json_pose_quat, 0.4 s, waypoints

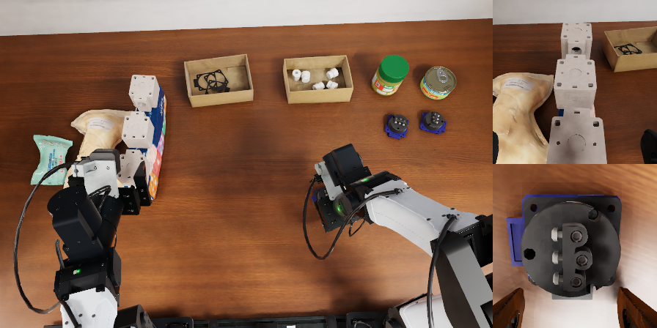R 246 -157 14, 14 5 -99, 33 -94 0, 60. L 303 277 178, 90 -4 -43, -4 -100 0, 88. Camera 19 37 900, 36 0 -93, -3 -100 -1
{"right": {"position": [0.246, -0.157, 0.014], "rotation": [0.014, -0.983, -0.169, -0.074], "gripper": 0.060}, "left": {"position": [0.303, 0.277, 0.178], "rotation": [0.011, 0.845, -0.016, 0.534], "gripper": 0.088}}

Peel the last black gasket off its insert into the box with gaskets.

{"left": {"position": [0.303, 0.274, 0.183], "rotation": [0.016, 0.843, -0.020, 0.538], "gripper": 0.089}}
